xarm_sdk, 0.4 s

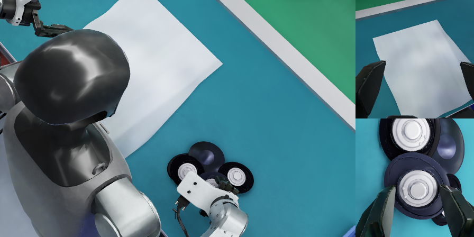R 190 -136 37, 24 51 -83, 91 17 37, 44. L 153 279 237, 75 -32 -58, -36 -93 5, 82. Camera -51 -319 1230, 22 27 -94, 78 -63 0
right.set_servo_cartesian([189.7, -136.3, 37.1, 155.7, -25.0, 111.6])
right.set_gripper_position(457)
left.set_servo_cartesian([152.9, 279.0, 237.4, 174.8, -54.2, -16.9])
left.set_gripper_position(850)

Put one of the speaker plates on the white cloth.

right.set_servo_cartesian([191.5, -121.1, 77.5, 169.4, -24.9, 108.7])
right.set_gripper_position(301)
left.set_servo_cartesian([152.8, 279.1, 237.4, 174.8, -54.2, -16.9])
